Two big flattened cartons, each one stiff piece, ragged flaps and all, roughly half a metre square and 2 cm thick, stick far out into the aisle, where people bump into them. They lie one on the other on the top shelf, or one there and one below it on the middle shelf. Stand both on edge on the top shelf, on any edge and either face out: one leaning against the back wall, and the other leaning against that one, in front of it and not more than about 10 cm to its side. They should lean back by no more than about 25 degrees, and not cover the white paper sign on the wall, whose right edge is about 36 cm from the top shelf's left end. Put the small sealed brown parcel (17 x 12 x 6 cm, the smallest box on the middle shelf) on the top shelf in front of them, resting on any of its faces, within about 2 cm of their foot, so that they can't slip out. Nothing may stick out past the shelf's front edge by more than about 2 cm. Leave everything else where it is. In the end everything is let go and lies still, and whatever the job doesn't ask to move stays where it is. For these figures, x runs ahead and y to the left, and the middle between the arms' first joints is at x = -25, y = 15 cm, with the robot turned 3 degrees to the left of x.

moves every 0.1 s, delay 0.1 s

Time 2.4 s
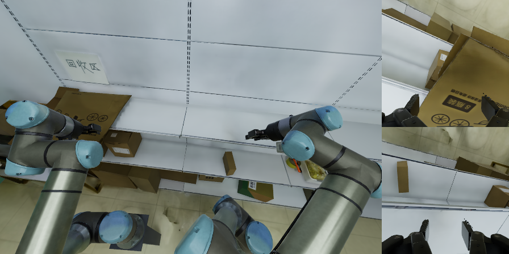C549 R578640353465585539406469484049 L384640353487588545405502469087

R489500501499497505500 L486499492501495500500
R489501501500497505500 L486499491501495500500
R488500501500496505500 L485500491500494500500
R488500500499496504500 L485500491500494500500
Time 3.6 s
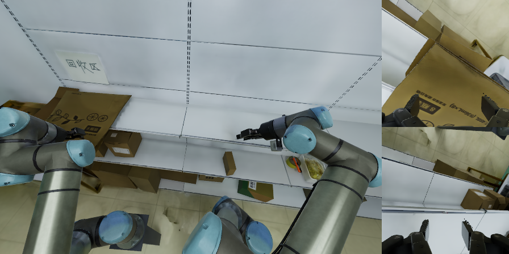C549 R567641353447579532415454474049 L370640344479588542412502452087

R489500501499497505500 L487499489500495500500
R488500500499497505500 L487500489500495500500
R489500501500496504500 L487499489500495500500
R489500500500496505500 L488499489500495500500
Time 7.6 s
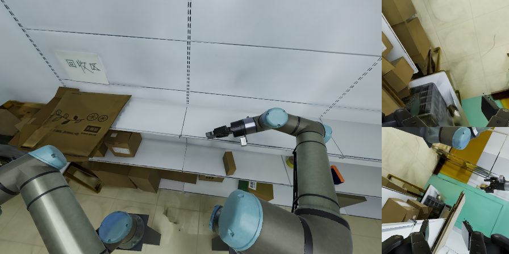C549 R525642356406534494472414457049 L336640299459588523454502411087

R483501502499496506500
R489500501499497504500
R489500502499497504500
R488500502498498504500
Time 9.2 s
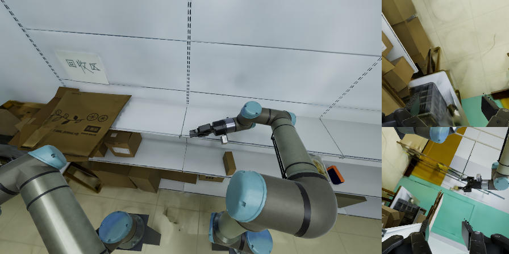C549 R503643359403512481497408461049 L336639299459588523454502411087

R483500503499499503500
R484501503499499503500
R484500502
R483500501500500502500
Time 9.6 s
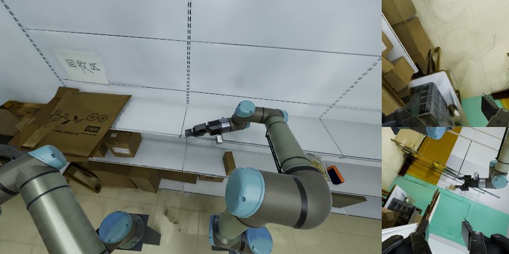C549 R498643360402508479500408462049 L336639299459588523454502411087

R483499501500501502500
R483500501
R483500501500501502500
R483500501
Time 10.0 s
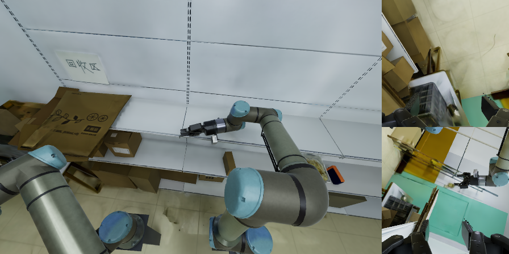C549 R492643361402506480502408462049 L336639299459588523454502411087

R483500501500501502500
R484499501
R483499501500502501500
R483499501500502501500
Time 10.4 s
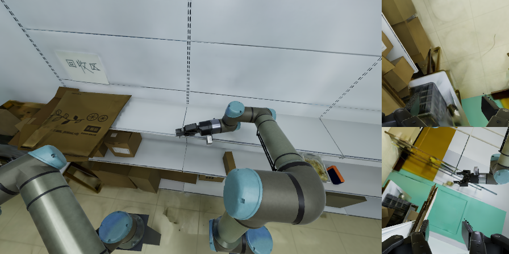C549 R486643361402504481504408462049 L336639299459588523454502411087

R483500501
R483499500500502501500
R483500501500502501500
R483500500500503501500
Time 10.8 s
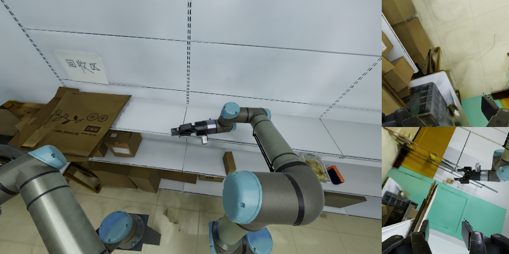C549 R480643362401503484504408462049 L336639299459588523454502411087

R483499499
R484499500500502501500
R483499500
R483500500500503501500
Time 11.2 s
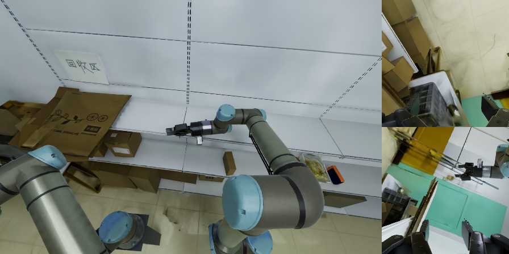C549 R474643362401502486503408462049 L336639299459588523454502411087

R483500500
R483499499499503501500
R483499500
R483500500500503501500
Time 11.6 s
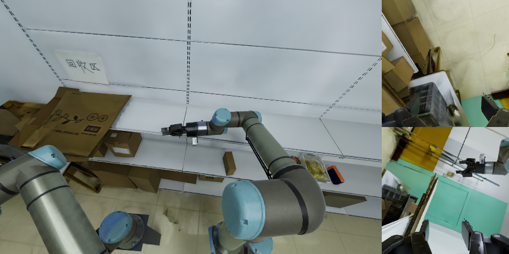C549 R468643362401500489504408462049 L336639299459588523454502411087

R483500500
R484501500500503500500
R483501500499503500500
R483501501499503500500
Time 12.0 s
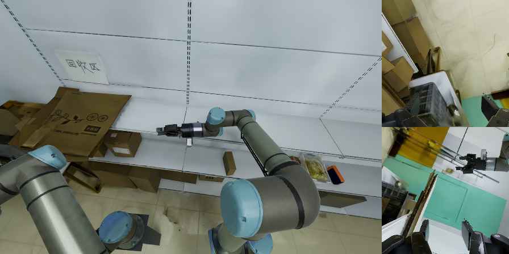C549 R463643362400499492504408462049 L336639299459588523454502411087

R483501500499502500500
R483501501499502500500
R483501500499502501500
R483502501498503501500
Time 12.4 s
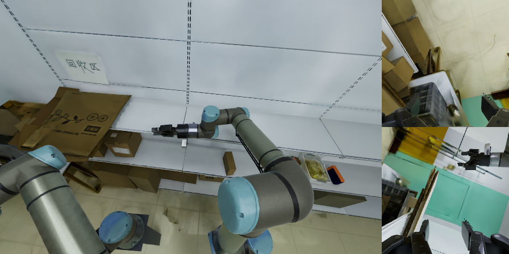C549 R456643363400498495503407463049 L336639299459588523454502411087

R483501500498502501500
R484500500499502500500
R483501501499502501500
R484503501498503501500
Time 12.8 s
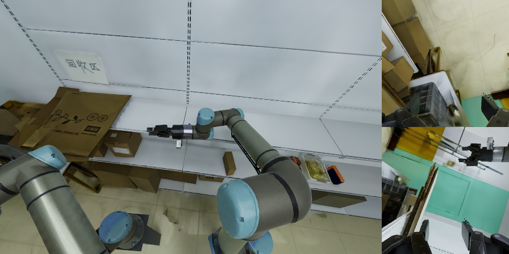C549 R450643363400497498503406465049 L336639299459588523454502411087

R483504501497502501500
R484503501497502500500
R483503501
R483503501498502500500
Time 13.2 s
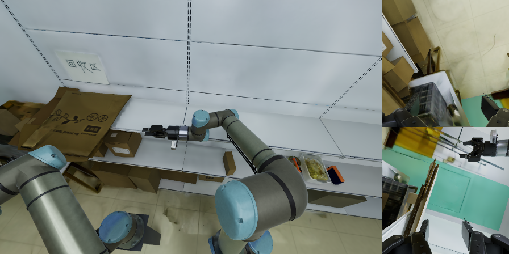C549 R444645364400496501503405468049 L336639299459588523454502411087

R483503501498502501500
R483503502497503501500
R484503502497502501500
R484505502497502500500
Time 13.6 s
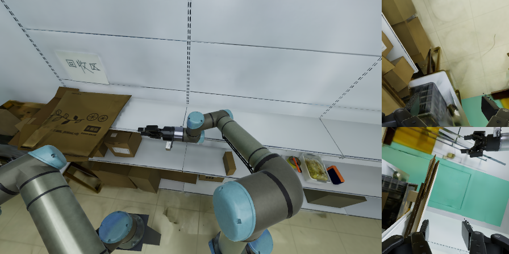C549 R438645364400496504503405470049 L336639299459588523454502411087

R484504502497502500500
R483504502497502500500
R483504502497502500500
R483504502497502500500
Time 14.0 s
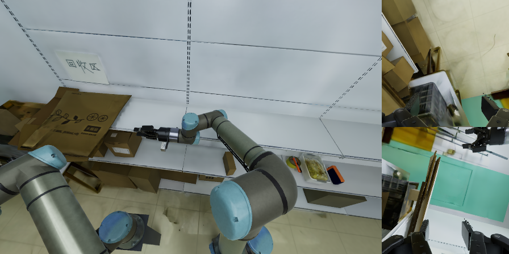C549 R433647365400496507502404474049 L336639299459588523454502411087

R483504502497502500500
R484504502497502500500
R484505502497501500500
R484505502497501500500
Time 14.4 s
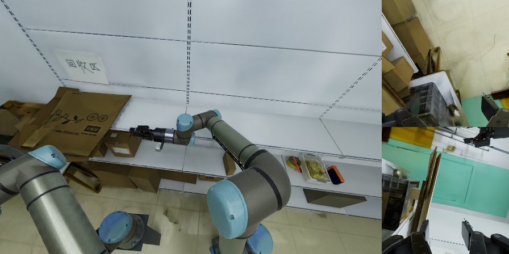C549 R427648366401496510502403477049 L336639299459588523454502411087

R484505503497501500500
R484505503497502500500
R484505503496502500500
R483505502496502500500
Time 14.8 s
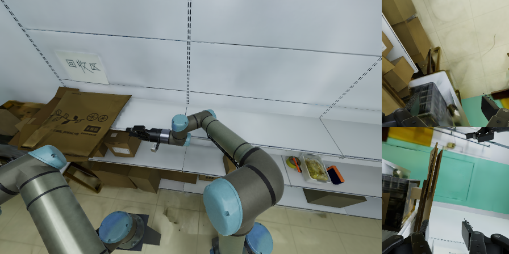C549 R421650367401496512502402481049 L336639299459588523454502411087

R483504503496502500500
R484505503497501500500
R484505504497501500500
R484505504497501499500
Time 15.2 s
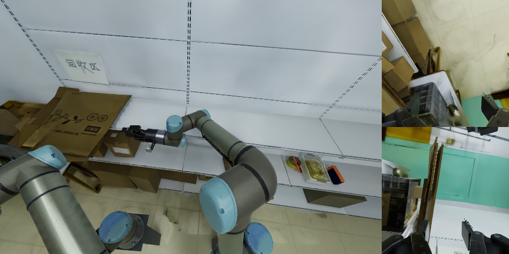C549 R416652368401496514501401485049 L336639299459588523454502411087

R484505504496502499500
R484505504496501499500
R484505504496501500500
R484505505497501500500
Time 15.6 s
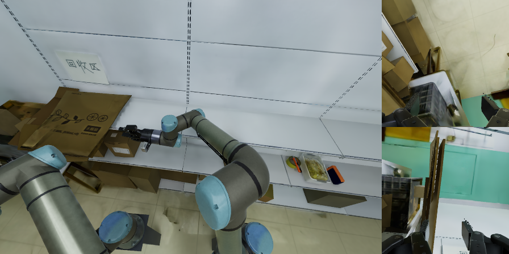C549 R410653370401498516500401490049 L336639299459588523454502411087

R485505505497502500500
R485505504497501500500
R490503502
R491504503498500500500
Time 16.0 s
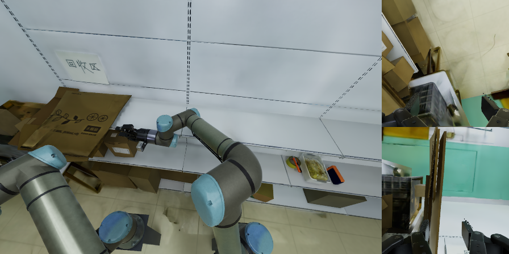C549 R405655372402498517501400493049 L336639299459588523454502411087

R492503505498501499500
R489504506
R490503505498501500500
R491504504
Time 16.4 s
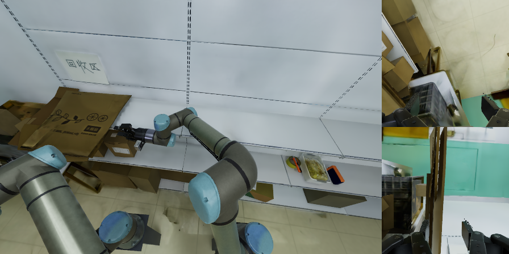C549 R402656373402499518500400495049 L336639299459588523454502411087

R492503504
R493503504499500500500
R494502504
R494502503
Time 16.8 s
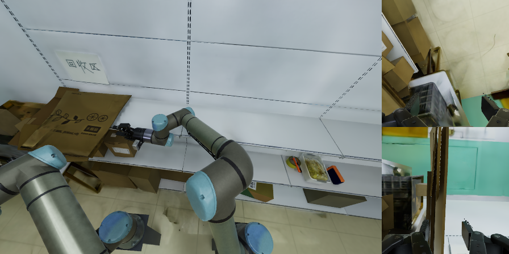C549 R400657375402499519500400497049 L336639299459588523454502411087

R495502503499500499500
R495503502
R496502502
R496502502
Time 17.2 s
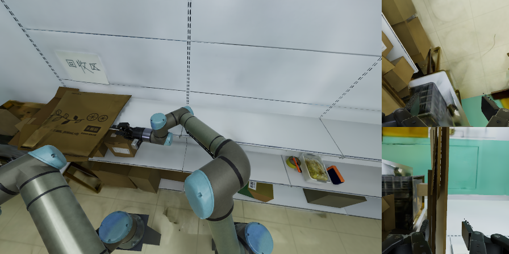C549 R398657376402500519500400498049 L336639299459588523454502411087

R496501502499500500500
R496502501
R496502501
R497502501
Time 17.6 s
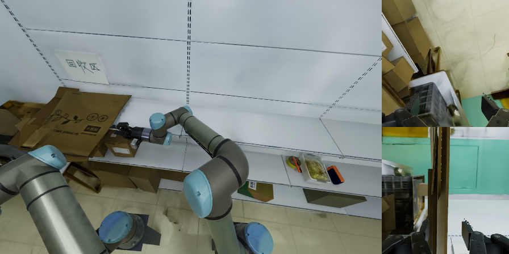C549 R397658377402500519500400499049 L336639299459588523454502411087

R497501502
R497501501499501500500
R497501501
R497502501
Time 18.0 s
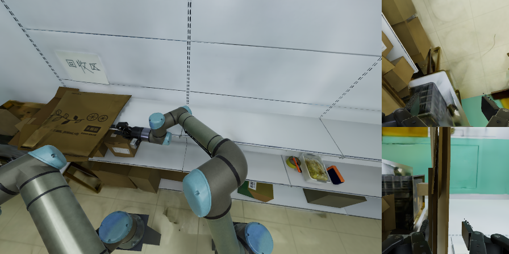C549 R396658377402500519500400499049 L336639299459588523454502411087

R497502501
R497502501
R497501501
R497501501
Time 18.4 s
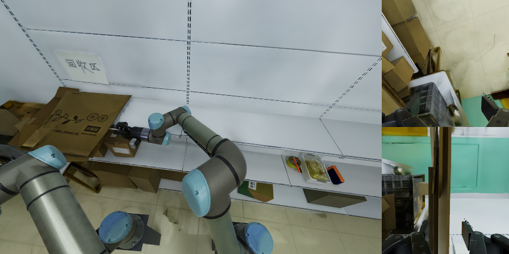C549 R395658378402500519500400499049 L336639299459588523454502411087

R498501501
hold
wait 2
R493501501
R487501502
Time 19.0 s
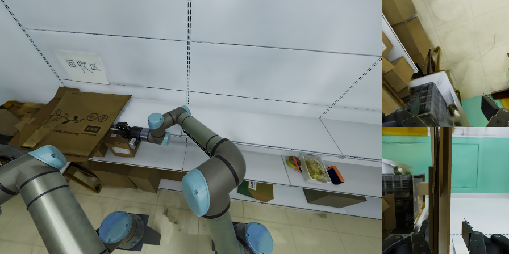C549 R395658378402500519500400500049 L336639299459588523454502411087

R483500502
R484500502
R483500502
R483500502
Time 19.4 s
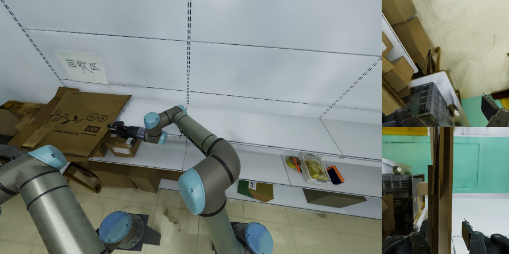C549 R389658379402500519500400500049 L336639299459588523454502411087

R483500502
R486500502
R487500502
R489500501
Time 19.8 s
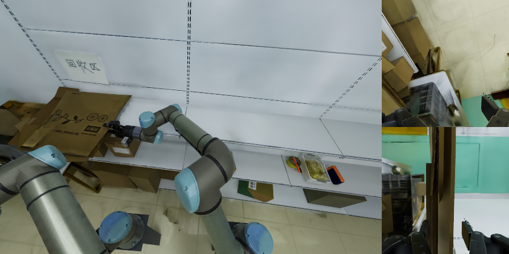C549 R384658380402500519500400500049 L336639299459588523454502411087

R489500501
R490501501
R490501501499499500500
R491501501
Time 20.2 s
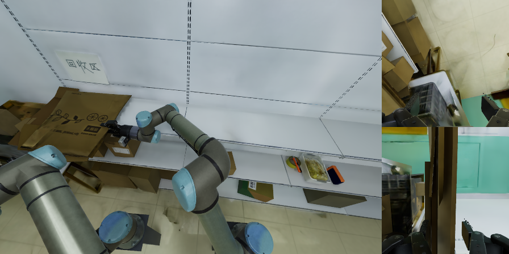C549 R381658381402500519500400499049 L336639299459588523454502411087

R492500501
R493500500
R494500500
R494500500
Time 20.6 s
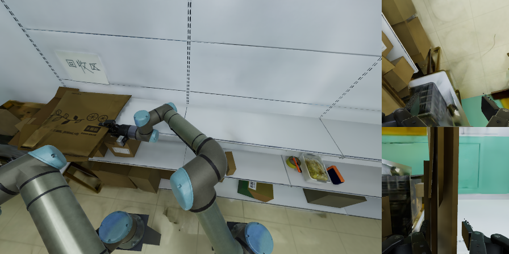C549 R378658381402500519500400500049 L336639299459588523454502411087

R495500501
R495500501
R496501500
R496501500
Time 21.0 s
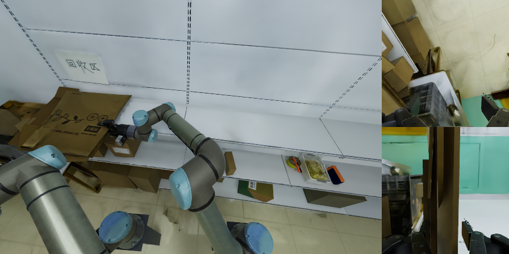C549 R376658382402500519500400500049 L336639299459588523454502411087

R496500500
R496500500
R497500500
R497501500
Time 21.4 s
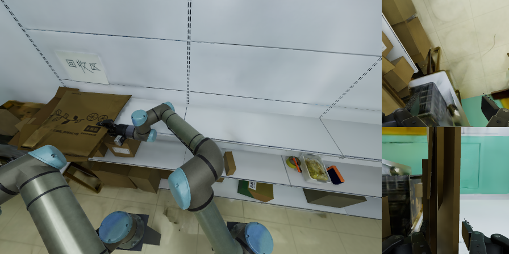C549 R375658382402500519500400500049 L336639299459588523454502411087

R497500500
R496500500
R497500500
R496501500
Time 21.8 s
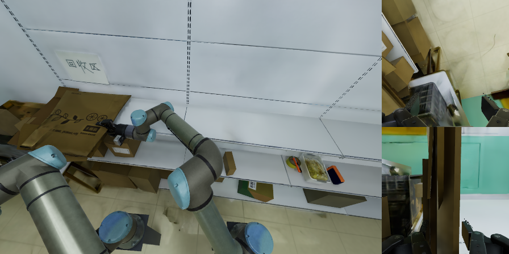C549 R374658382402500519500400500049 L336639299459588523454502411087

R497501500
R496501500
R498500500
R498500500500500500460
